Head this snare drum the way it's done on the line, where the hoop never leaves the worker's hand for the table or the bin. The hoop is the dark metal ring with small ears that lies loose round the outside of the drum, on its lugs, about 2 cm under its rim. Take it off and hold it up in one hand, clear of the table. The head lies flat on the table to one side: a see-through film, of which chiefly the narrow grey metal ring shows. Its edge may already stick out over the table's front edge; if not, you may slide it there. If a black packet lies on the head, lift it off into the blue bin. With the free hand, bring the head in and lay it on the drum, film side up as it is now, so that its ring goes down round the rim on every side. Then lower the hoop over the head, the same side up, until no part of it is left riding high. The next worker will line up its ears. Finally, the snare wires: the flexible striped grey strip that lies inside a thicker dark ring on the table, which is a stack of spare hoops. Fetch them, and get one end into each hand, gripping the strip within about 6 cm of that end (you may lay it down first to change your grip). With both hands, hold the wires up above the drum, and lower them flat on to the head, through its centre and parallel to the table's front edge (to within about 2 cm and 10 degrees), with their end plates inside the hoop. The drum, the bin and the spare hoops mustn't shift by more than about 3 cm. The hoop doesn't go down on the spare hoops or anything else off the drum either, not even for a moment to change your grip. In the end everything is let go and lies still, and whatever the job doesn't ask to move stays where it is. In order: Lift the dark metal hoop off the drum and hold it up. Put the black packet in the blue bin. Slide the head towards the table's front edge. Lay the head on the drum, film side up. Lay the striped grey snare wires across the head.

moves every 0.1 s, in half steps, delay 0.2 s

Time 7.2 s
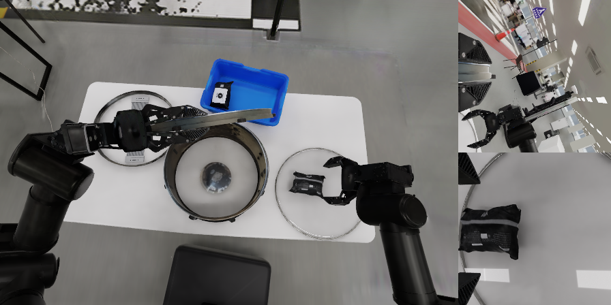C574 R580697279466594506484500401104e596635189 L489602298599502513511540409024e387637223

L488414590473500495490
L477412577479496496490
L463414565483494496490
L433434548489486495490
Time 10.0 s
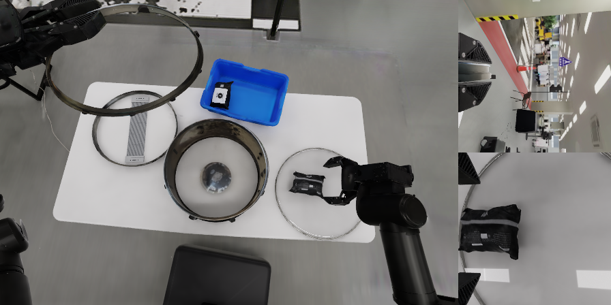C574 R580698279466594506484500401104e596635189 L444577336591503542542503409024e384615237

R494530497e506492503
R496532500e507490505
R498534496
R496522498
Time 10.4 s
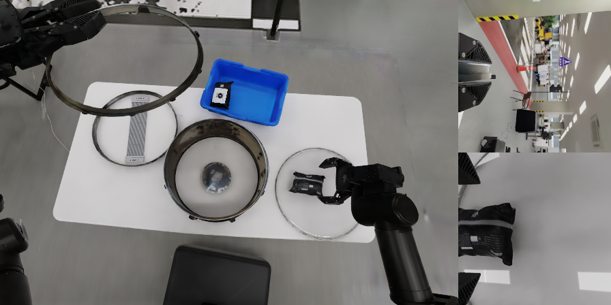C574 R579704279466594506484501401104e595635190 L444577336591503542542503409024e384615237

R494518499498500500485
R496516498498500498485
R496516500500500500488
R496516502500500500495
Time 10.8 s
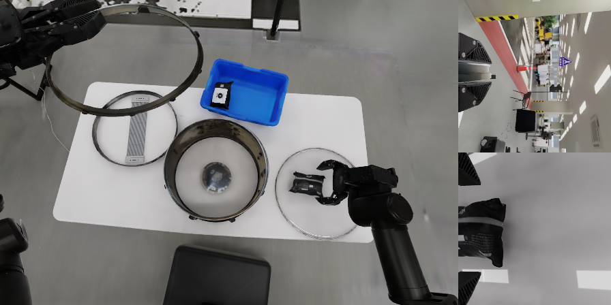C574 R579709279466594505484499401098e594636190 L444577336591503542542503409024e384615237

R496516500
R494516499e502496504
R498508500500498500460e504494502
R502504498500498498460
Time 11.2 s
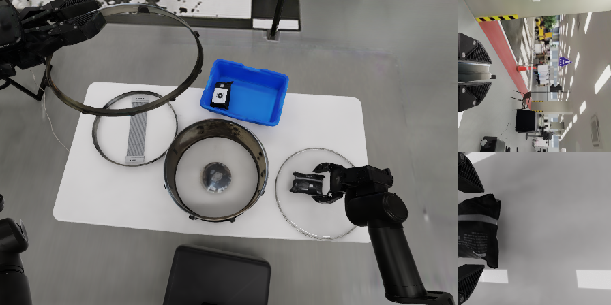C574 R578712279466594505483499401090e593636191 L444577336591503542542503409024e384615237

R500500500500500500460
R498504498500500500460
R500504498500500500460
R500504498500500500460
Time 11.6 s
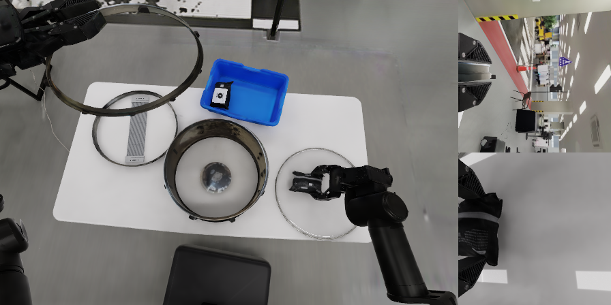C574 R578712280467594505484500401074e594635191 L444577336591503542542503409024e384615237

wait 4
R495480507504494496490
R490458515509490491490
R483424530516482486490
R480402539520478482490
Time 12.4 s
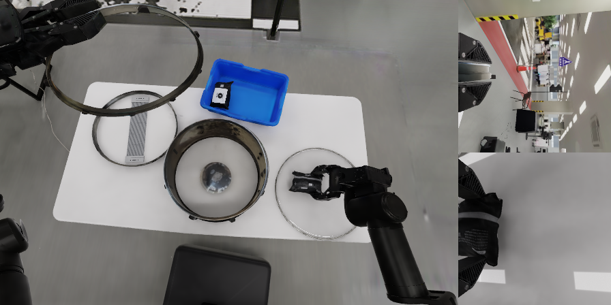C574 R578711280468595506486502401074e594635191 L444577336591503542542503409024e384615237

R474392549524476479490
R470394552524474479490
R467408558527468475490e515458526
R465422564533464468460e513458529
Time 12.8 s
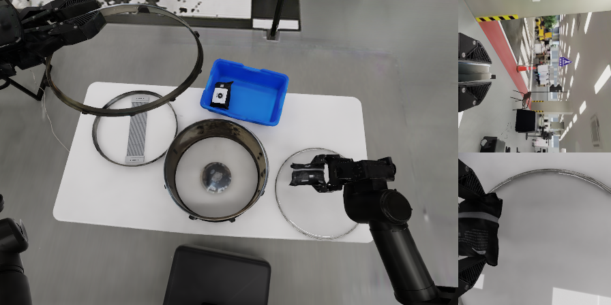C574 R574693287480597515502515401072e597631192 L444577336591503542542503409024e384615237

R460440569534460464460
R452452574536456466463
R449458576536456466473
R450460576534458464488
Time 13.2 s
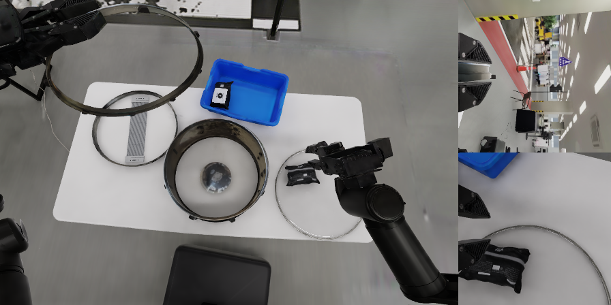C574 R567680301496594534533533412020e598625198 L444577336591503542542503409024e384615237

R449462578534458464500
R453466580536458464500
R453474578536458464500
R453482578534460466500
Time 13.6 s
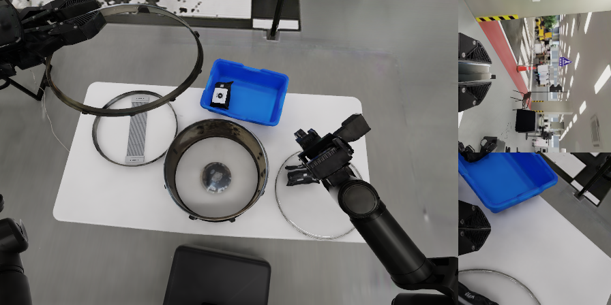C574 R557672317506582558567540437000e594624204 L444577336591503542542503409024e384615237

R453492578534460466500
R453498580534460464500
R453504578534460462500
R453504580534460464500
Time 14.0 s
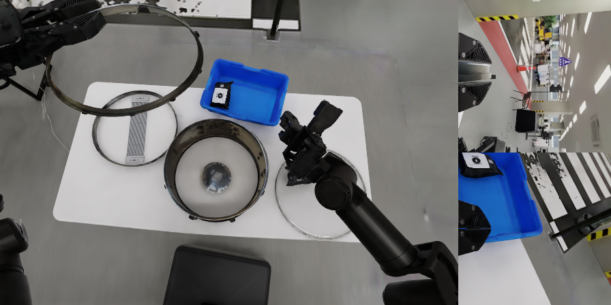C574 R547669334504561579590531471000e590623210 L444577336591503542542503409024e384615237

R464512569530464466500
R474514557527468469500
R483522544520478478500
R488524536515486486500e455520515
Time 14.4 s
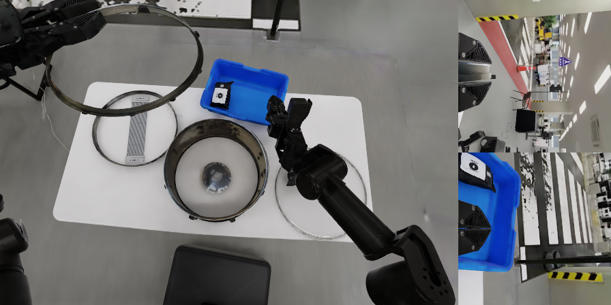C574 R537671349492541591599510505000e581623217 L444577336591503542542503409024e384615237

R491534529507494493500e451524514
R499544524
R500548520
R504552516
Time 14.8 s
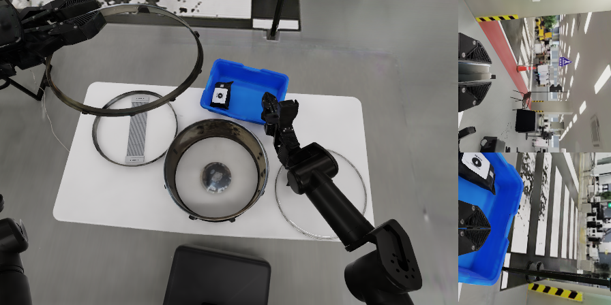C574 R534678356486534593599500515000e572627221 L444577336591503542542503409024e384615237

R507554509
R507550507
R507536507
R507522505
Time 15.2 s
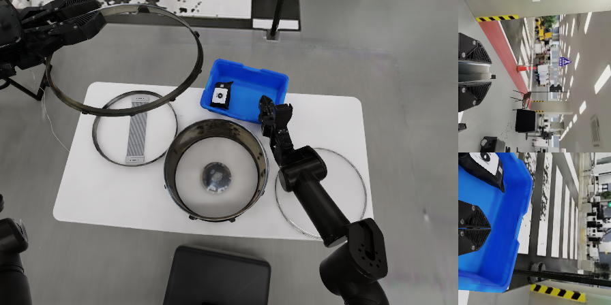C574 R533688358486534593599500514000e560630223 L444577336591503542542503409024e384615237

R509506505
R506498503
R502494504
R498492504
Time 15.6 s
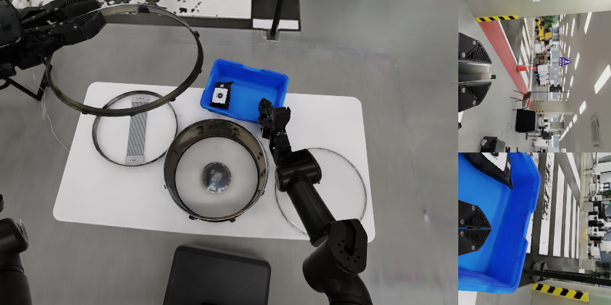C574 R534693359487535593599500514000e553632224 L444577336591503542542503409024e384615237

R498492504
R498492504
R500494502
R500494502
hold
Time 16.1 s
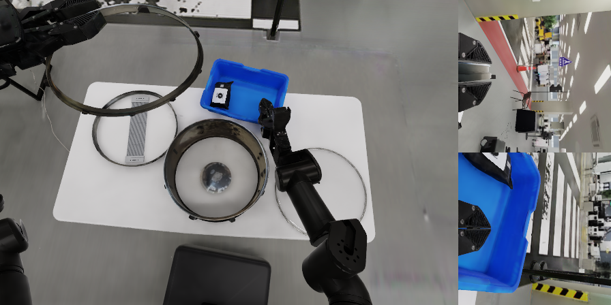C574 R534693359487535593599500514000e552632224 L444577336591503542542503409024e384615237

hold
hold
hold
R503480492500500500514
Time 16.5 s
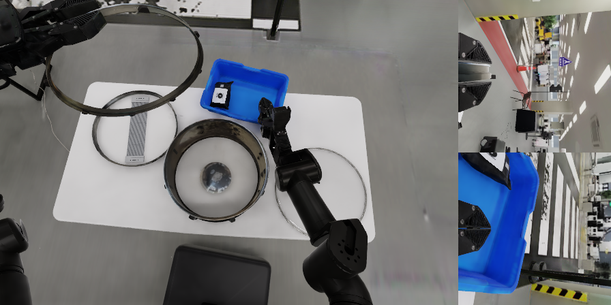C574 R534692359487534593599500514000e554631224 L444577336591502542542503409024e384615237

R502460486500500500509
R501446474500498502519
R490440465498496502513
R503458459489508509524
R507474459480518516519
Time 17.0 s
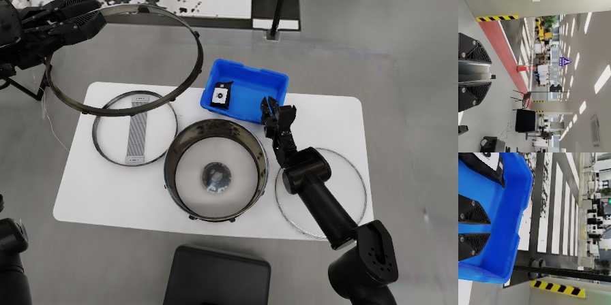C574 R536685355488535593599500513014e568630221 L444577336591502542542503409024e384615237

R509488455476522521527
R517496454476522521519
R520504451476522519527
R522504451474524519519
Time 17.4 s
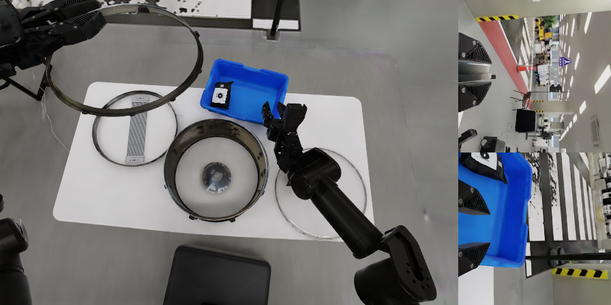C574 R540680347497547588599512497041e579627216 L444577336591502542542503409024e384615237

R522504451474524519527
R523502453476524519519e510512483
R525508453476526519527e508516483
R525510453474526521519
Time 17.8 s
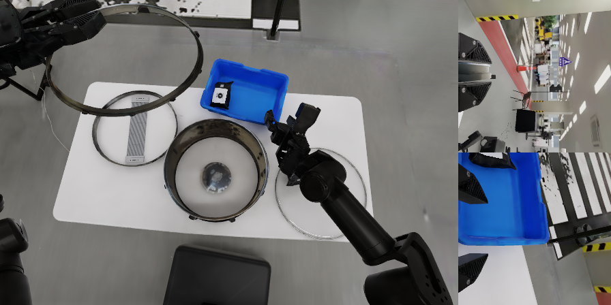C574 R546681337505563578594522476070e584627213 L444577336591502542542503409024e384615237

R528510450474526521524
R530510450472528521516
R535520440467534526510
R540522431461540529500
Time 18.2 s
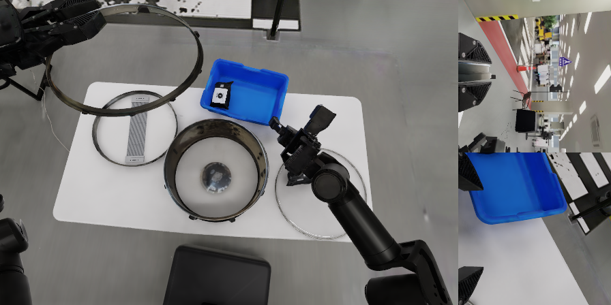C574 R552684326508578562584529453097e585628210 L444577336591502542542503409024e384615237

R546528426459542531500
R544530428459542531500
R548534428459542531500
R544532428459542531500
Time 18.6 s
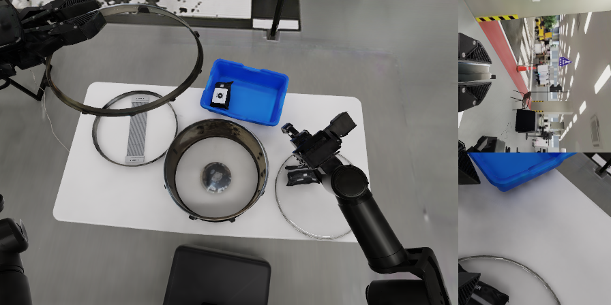C574 R559688312504593536560526424104e587630208 L444577336591502542542503409024e384615237

R543530435463540526500
R538528443467536524500
R529522454474528519500e516482498
R524518463480522514500e520478500
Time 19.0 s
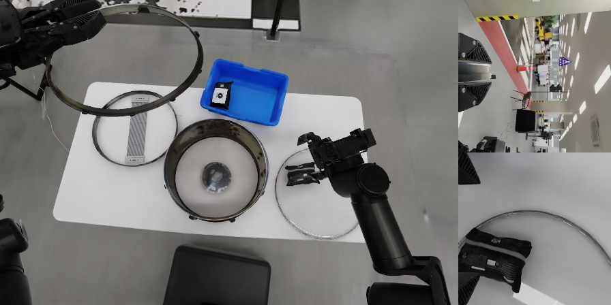C574 R568694298490599509531512406104e588630206 L444577336591502542542503409024e384615237

R519512476485512508500
R510510483489508505500
R503506492494504503500
R500504496e508490501
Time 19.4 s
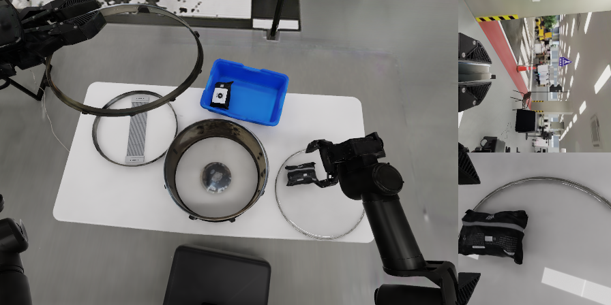C574 R572697291481598497517501401104e590628206 L444577336591502542542503409024e384615237

R498502498e508490499
hold
hold
hold
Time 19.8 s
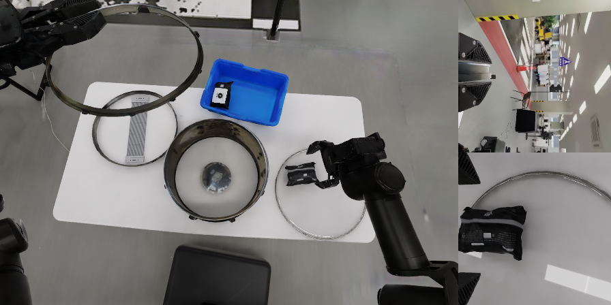C574 R573697290480598496516499401104e590627206 L444577336591502542542503409024e384615237

R494528499
R492548497500502500500
R495544493
R499536494500502500492
R498532498500502500492e502496502
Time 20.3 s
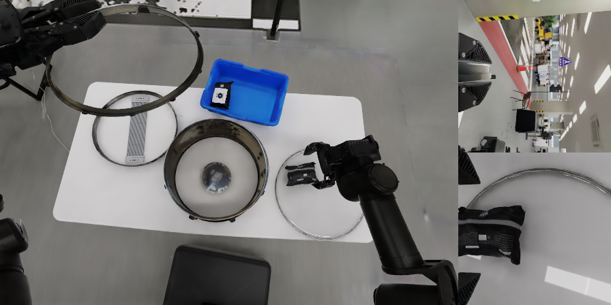C574 R571703290480598497515500401104e589628207 L444577336591502542542503409024e384615237

R495534493498500500493e500496504
R502526496
R502520498
R500512498
